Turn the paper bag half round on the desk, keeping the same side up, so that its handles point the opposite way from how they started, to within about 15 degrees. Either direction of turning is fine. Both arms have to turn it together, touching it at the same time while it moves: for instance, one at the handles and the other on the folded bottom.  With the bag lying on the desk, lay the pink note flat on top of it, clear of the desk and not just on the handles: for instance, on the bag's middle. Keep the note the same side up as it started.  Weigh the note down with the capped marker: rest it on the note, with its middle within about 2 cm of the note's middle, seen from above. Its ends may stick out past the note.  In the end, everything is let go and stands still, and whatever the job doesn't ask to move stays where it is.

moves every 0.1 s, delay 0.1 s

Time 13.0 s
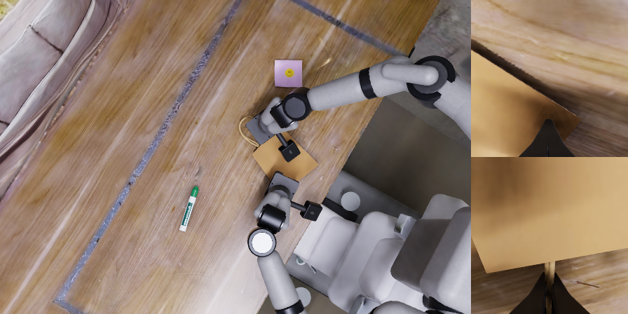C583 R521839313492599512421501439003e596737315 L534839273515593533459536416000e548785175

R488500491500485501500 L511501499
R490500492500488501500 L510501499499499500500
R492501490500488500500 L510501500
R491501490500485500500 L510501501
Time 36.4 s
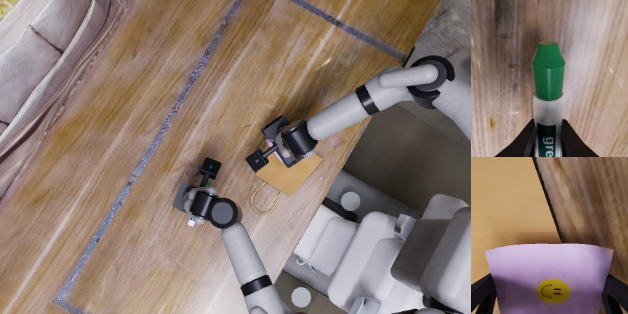C583 R533835298501600501440500580073e596739316 L480831261501600500592499462017e531756193

R500503483500493500500 L501500501
R500503485500494500500 L501500501
R500503487499494500500 L501500501
R501502491499495500500
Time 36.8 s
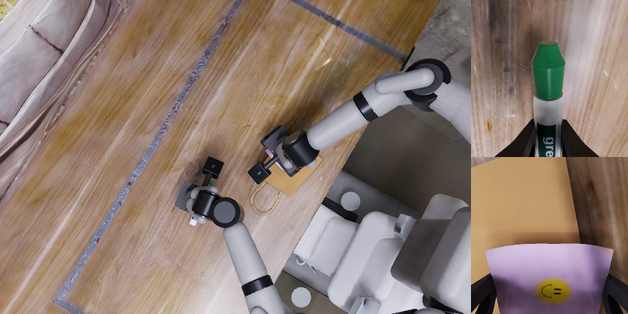C583 R534835292501600501434500575073e595739315 L481831261501600500592499461017e531756193

R500503492500497500500 L499500501500501501500
R500503491500497500500 L500500501
R501505490500497500500
R502505492500497500500
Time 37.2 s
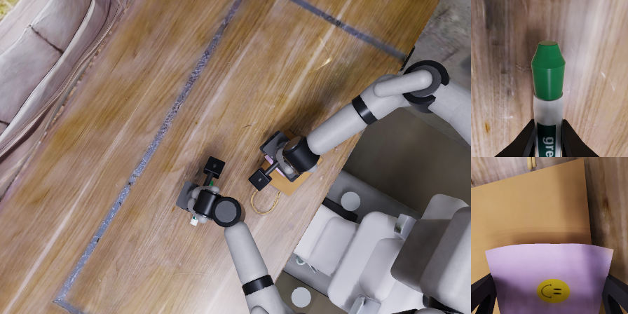C583 R533835289500600500431500572073e594739314 L481831261501600499592499461017e531756193

R501505492 L499499501
R501506492500497500500
R501506493 L500499501
R502505494
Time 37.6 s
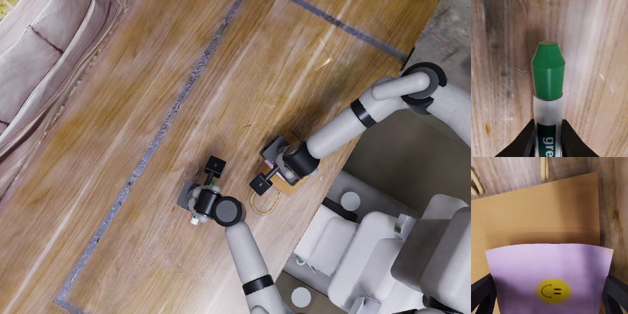C583 R533836287500600500430500571073e593740313 L482831262500600500592499460017e531756193

R502505494500498500500
R502505493
R502505493500497500500 L500499500500501500500
R502505493
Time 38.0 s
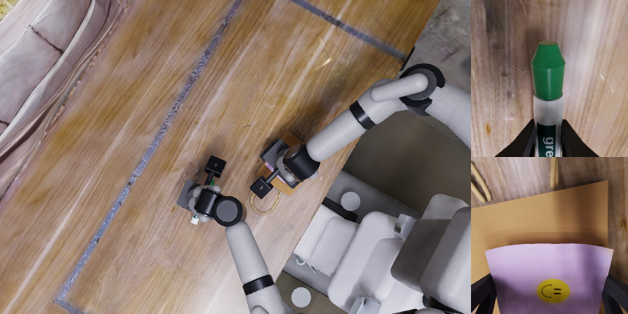C583 R533837285500600500428500570073e593741313 L482831262500600500592500460017e531756193

R502504495
R501504496 L502500500
R501506496
R501507495500498499500
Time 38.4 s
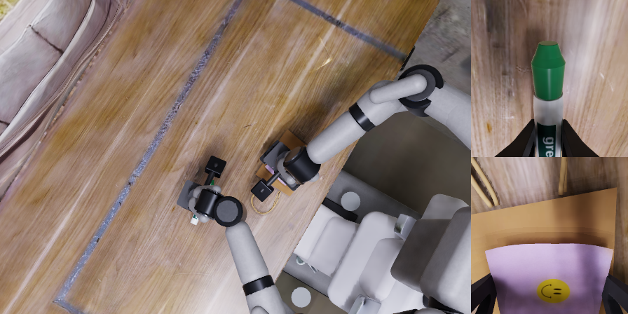C583 R534838284500600500428500569073e593741312 L482831262500600500592500460017e531756193

R501507495 L501501500
R501506498
R502505500
R501504501
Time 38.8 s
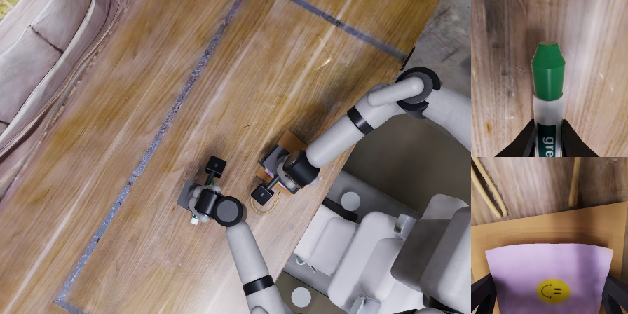C583 R533839282500600500426500568073e592742312 L482831262500600500592500460017e531756193

R501504501
R501504501
R501503501
R502502501
hold
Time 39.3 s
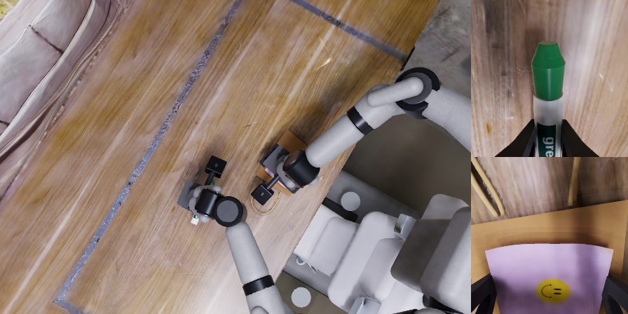C583 R534839282500600500426500568073e592742312 L482831262500600500592500460017e531756193

hold
R501501500500500500514
R500501500500500500511
R500500501500500500506
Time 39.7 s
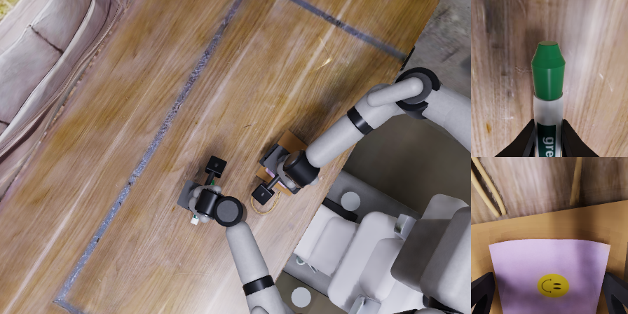C583 R534840282500600500426500568084e592742312 L482831262500600500592500460017e531756193

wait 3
R500495500
R500491500
R503489504 L501500501
R506489509 L502499501
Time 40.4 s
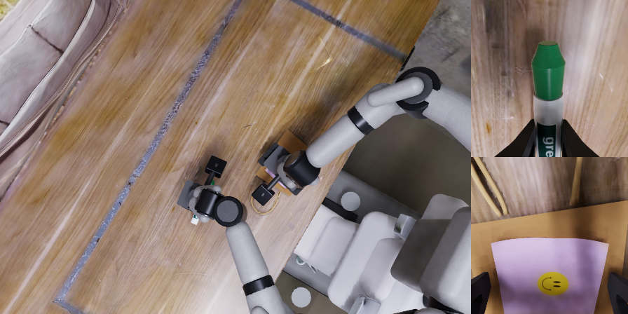C583 R534838282500600500426499567084e593741312 L482831262500600500592500460017e531756193

R508490512 L502499501500501500500
R509490512 L502499502
R506493507
R506495508 L502499501
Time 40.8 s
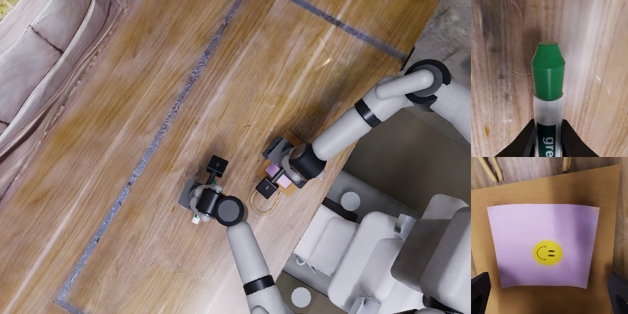C583 R536835287500600501426499567084e595738315 L483831262500600500591500459017e531756193

R508496508 L502499501500501501500
R510496512 L503499501
R508495513 L502499500
R508495512 L501498501501501500500
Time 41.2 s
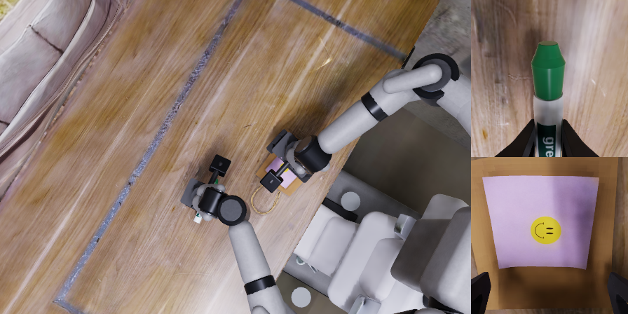C583 R540834291501600500426500568084e599735317 L484831263500600499591500458017e531756192

R508495512
R508495513 L500499501
R506496511 L501499501
R506496510500500501505 L501498502
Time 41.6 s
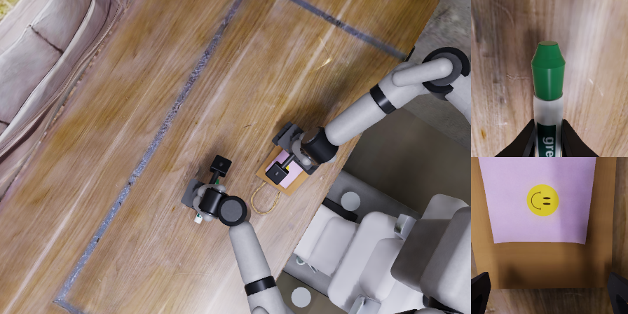C583 R542833295501600500426501568084e602732319 L484831262500600500591500458017e531756192

R507496510500500501505 L501498502500501501500
R509496513 L501499501
R508496514 L502499502
R508495513 L501498502
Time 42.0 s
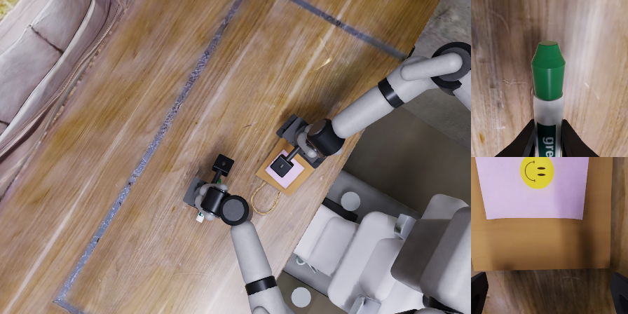C583 R545832299500600500427500568088e605730320 L486831263501600500590499456017e531756192

R508495512 L501498501500501501500
R508495513 L501498501
R507496510 L500498501
R507496510 L502498502500501501500
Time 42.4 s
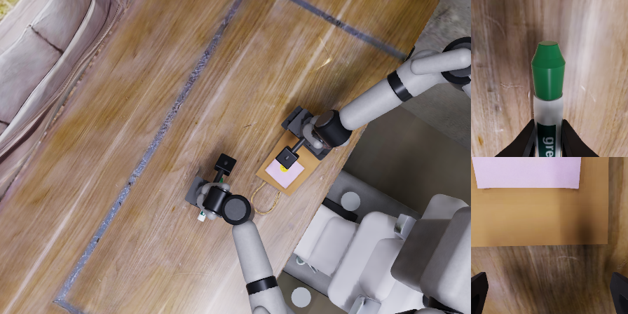C583 R549831305500600500427500568088e610727322 L487831264501600500589499455017e531756192

R507496511 L505498503
R508496513 L506498504500502501500
R508496513 L505498504
R508496512 L505498503
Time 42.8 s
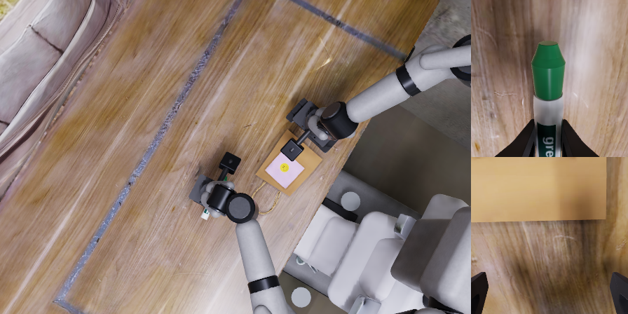C583 R551830309500600500427500568088e613725323 L489831265501600499589499454017e531756192

R508496512 L506498503501501501500
R506496509 L504498503
R505497507 L506499503500501501500
R504497505 L510500504
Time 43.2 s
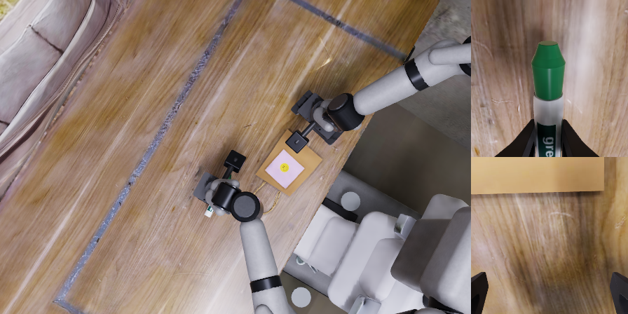C583 R554829313500600500427500568088e616723323 L492830266500600500588500452017e531756191

R506497507 L513500507500502501500
R505497508 L511499507501502501500
R505497508 L511499507501502501500
R505498508 L511499507500502501500
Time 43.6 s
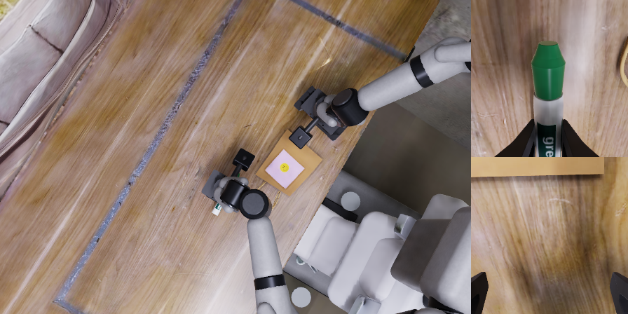C583 R556829316500600500426500568088e619722324 L498831268501600500587499450017e532756191

R505498508e509500503 L512500506
R504498506 L508498506
R504498504 L507497507501502501500
R505499504 L509498506
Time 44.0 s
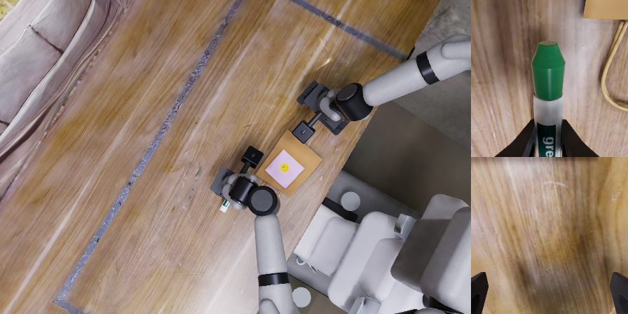C583 R558828319500600501426499568088e621721324 L502832269501600499586498449017e532756192

R504498506 L512499507501502501500
R505498506 L512499508501503501500
R506499507 L511499508
R505498508 L513500508500502502500
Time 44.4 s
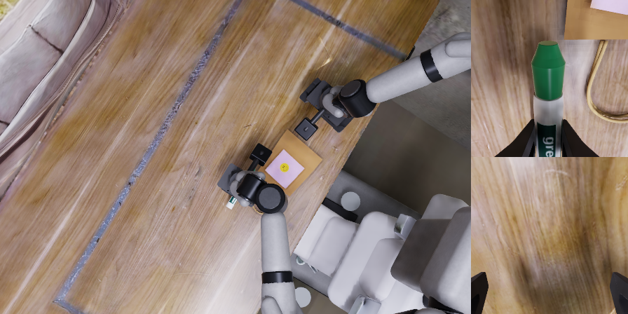C583 R560828321500600500426500568088e623720324 L508832271502600499584498446017e532757193

R505497508 L512498509
R504497507 L510498508501502501500
R504498508 L508497508
R504498508 L510498507501502502500
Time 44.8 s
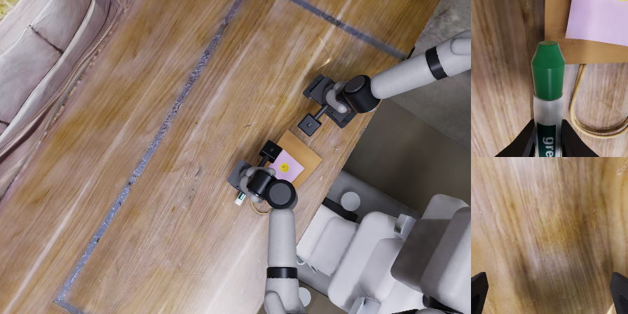C583 R561828323500600500426500568088e625720325 L512832273501600499583498444017e532757194

R505498509 L513499509501503501500
R505498511 L512498509
R505498510 L510498508501502501500
R505498510 L512498508
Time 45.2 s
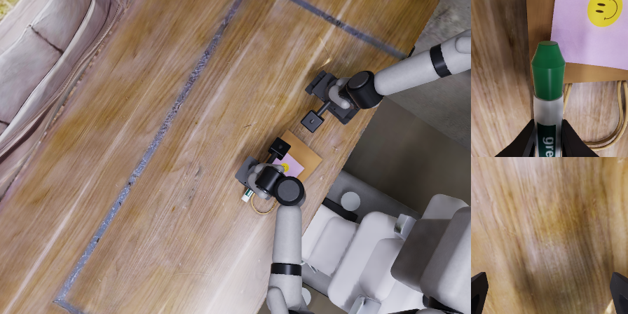C583 R563828326500600500426500567088e627719325 L518833275502600499581498441017e533758196

R505497510 L512498508501502502500
R504497510 L510498508
R504498509 L510498508501502501500
R504498509 L510498508
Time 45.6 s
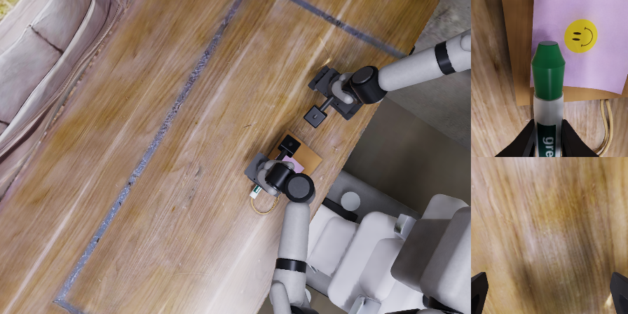C583 R565827328500600500426500567088e628718325 L523833277501600499580498440018e533759197

R505498509 L510498508501502501500
R505498509 L510498507
R504498508 L508498507501502502500
R503498507 L507498507
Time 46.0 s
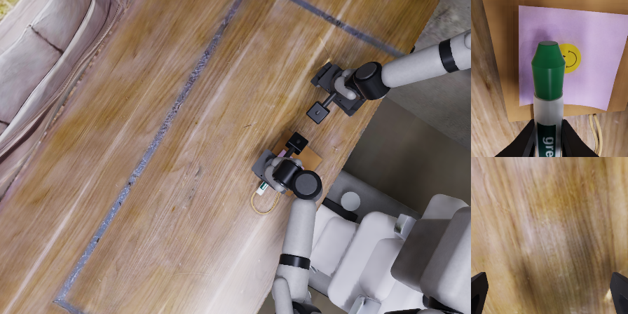C583 R567827331500600500426500567088e629718325 L527833279502600499578498438018e533759199

R503498508 L506498507
R503498507 L505497506501501501500
R503498507 L505498505
R502498506 L505498505
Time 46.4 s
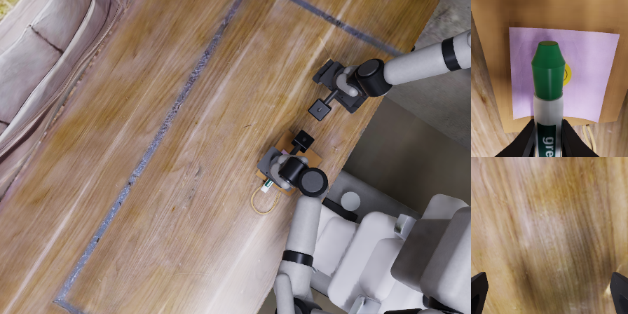C583 R568827332500600500426500567088e630717325 L530833281501600499578498437018e534760200

R502498506 L504498505501501501500
R502498505 L503498505
R502498505 L502498504
R502498505 L504498504
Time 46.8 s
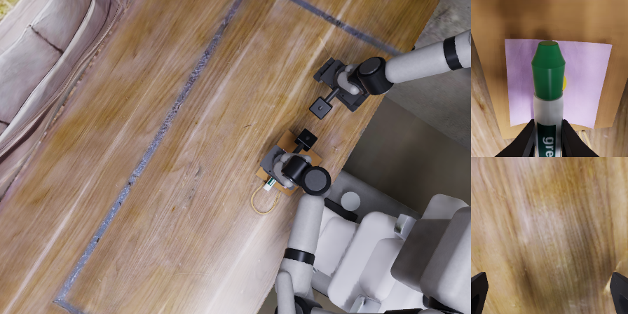C583 R568827333500600500426500567088e631717325 L532833282501600499577498436018e534760201

R502498505 L504498504501501501500
R503498505 L504498504
R502498505 L503498504
R502498505 L503498505501501502500
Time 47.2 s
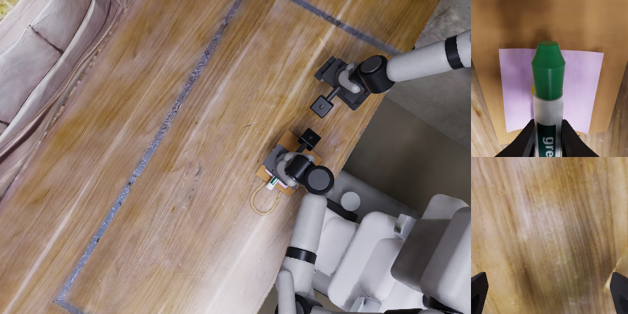C583 R569827334500600500426500567088e632717325 L534833282502600499576498435018e534760202

R502498505 L503498505
R502498505 L503498505
R502498506 L502498504501501501500
R502499505 L502498504
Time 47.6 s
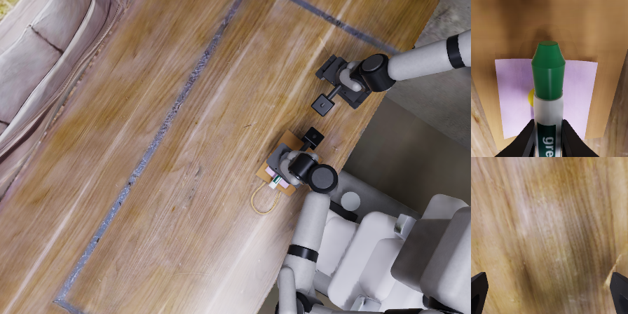C583 R569827335500600500426500567088e632717324 L536834283501600499576499435018e534760203

R502499504 L500498503
R501499503 L500498503
R500499503 L499498502
R500498502 L499498502
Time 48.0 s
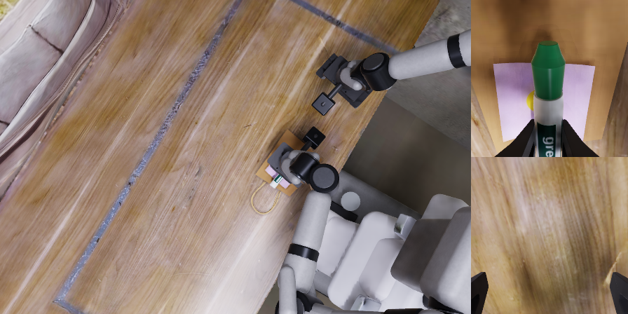C583 R570827336500600500426500568088e632716324 L536834283501600499575499434018e534760203

R500499501 L499498502
R500499501 L499498502
hold
hold
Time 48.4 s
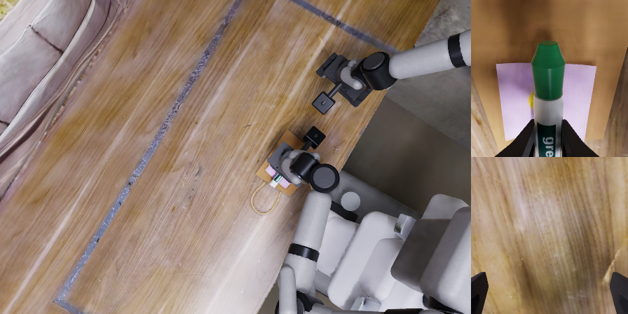C583 R570826336500600500426500568088e632716324 L536833284500600500575500434018e534760203

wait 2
L499503500
L499505501
L500506501500501500500
L499506500
L500508499499502500500
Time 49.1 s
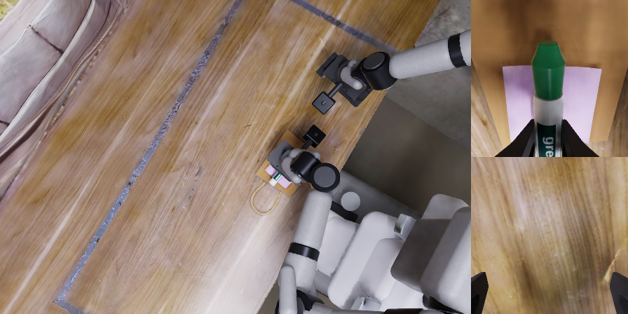C583 R570826336500600500426500568088e633716324 L536833285499600501575501434018e535761204

L499508499
L500507500
L500506500
L500506500
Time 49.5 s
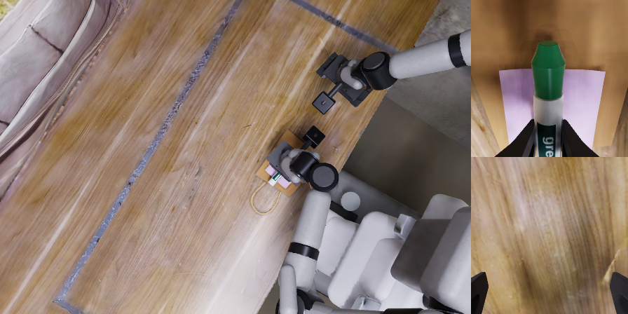C583 R570826336500600500426500568088e633716324 L536835285499600500574501433018e535761204

L500507500
L500507500500501499500
L500507500
L499506499
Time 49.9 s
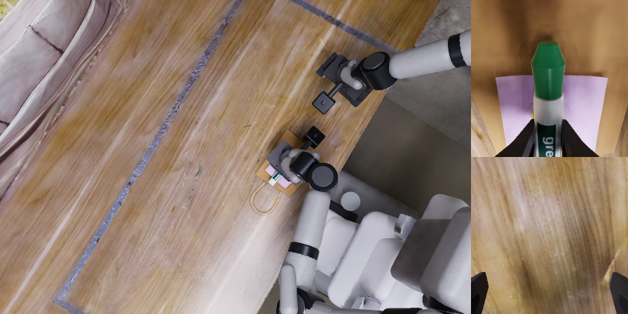C583 R570826336500600500426500568088e633716324 L536838285500600500573500432018e535762204

L499504499
L499502499
L499502499
L499502500
hold
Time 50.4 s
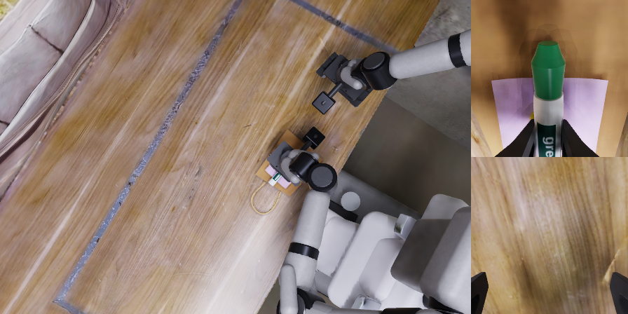C583 R570826336500600500426500568088e633716324 L536838284500600500573500432018e536763204

hold
hold
hold
L499500500500500500517
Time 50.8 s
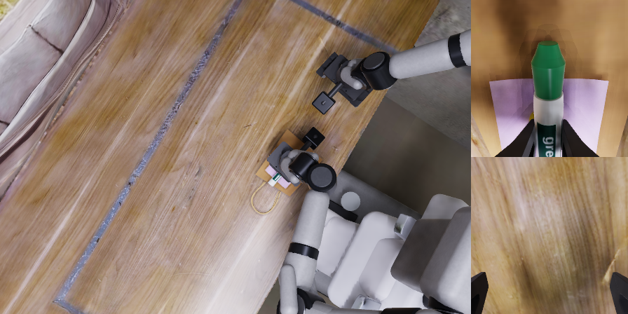C583 R570826336500600500426500568088e633716324 L536839284500600500573500432018e536763204

L500500500500500500517
L500500500500500500511
hold
hold
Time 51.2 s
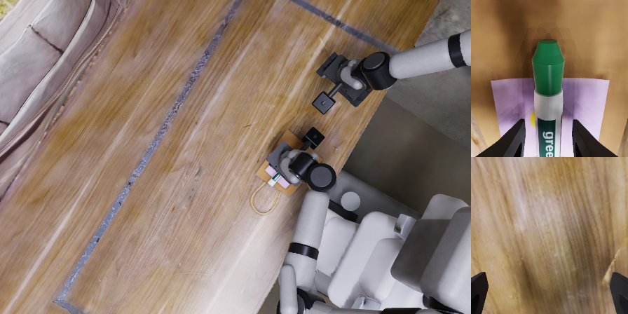C583 R570826336500600500426500568088e633716324 L536839284500600500573500432033e535763204

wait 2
L500494500
L500488500
L501489499
L501487498500500500519
L500487495499499499519
L500484495499500499511
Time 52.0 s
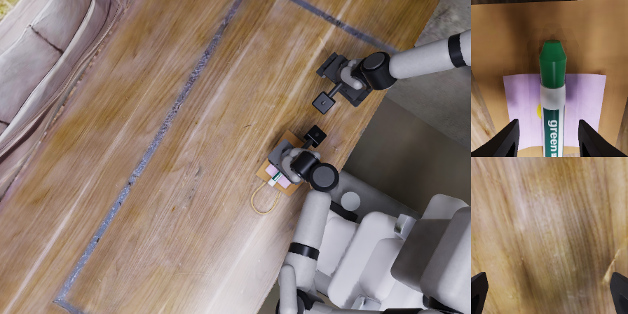C583 R570826336500600500426500568088e633716324 L536834285499600501572502431050e535760204

L500484496
L500484496
L501486495
L501486496499499499516
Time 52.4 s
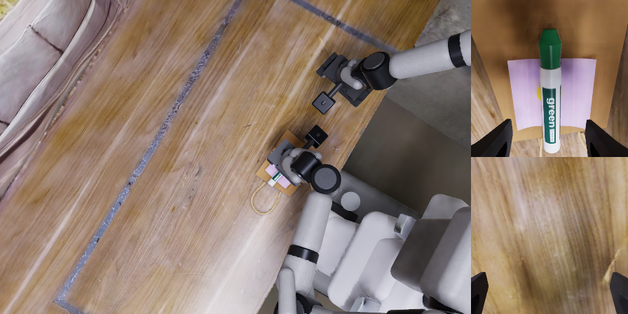C583 R570826336500600500426500568088e633716324 L536828284499600501572502431051e533757202

L501485495499499499516
L501484495499499500509
L501485495
L502492496
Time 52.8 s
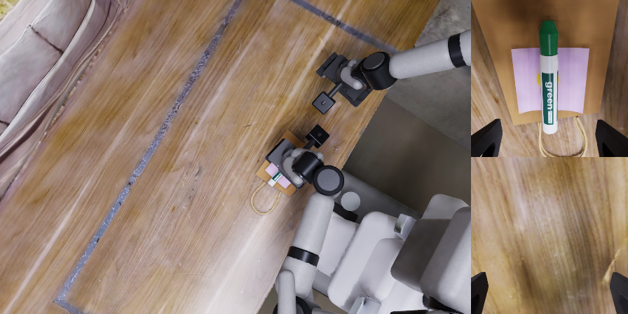C583 R570826336500600500426500568088e633716324 L535822284498600501572502431066e532754202

L502498496
L502500497
L502500497
L502500498
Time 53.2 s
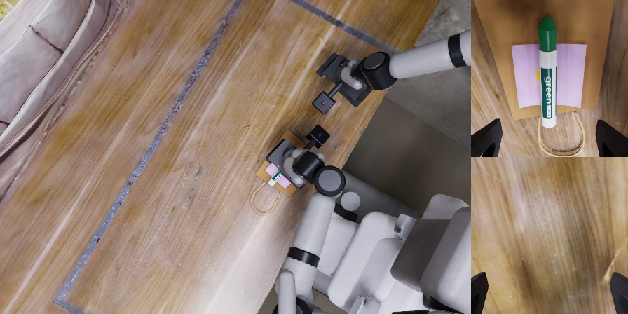C583 R570826336500600500426500568088e633716324 L536822283499600501573501431066e532753201

hold
hold
hold
hold
